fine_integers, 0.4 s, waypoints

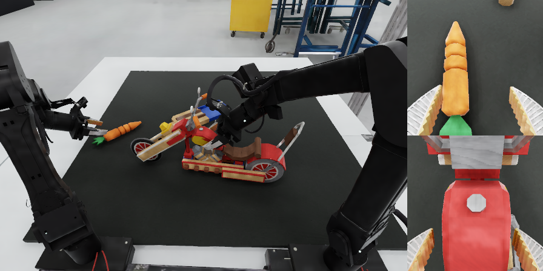R 283 3 145, 6 71 -70, 99 -11 -2, 64. L 390 396 86, 51 -63 -59, -77 -64 2, 56. Camera -195 -3 566, 75 4 -66, 4 -100 -1
28308,273,14475,-18631,-16596,-7591,6406,38968,39594,8626,22577,-10525,11393,5617

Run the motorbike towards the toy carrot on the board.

28687,732,14301,-18932,-16593,-7671,6422,40293,41162,7024,22910,-10093,11968,5591
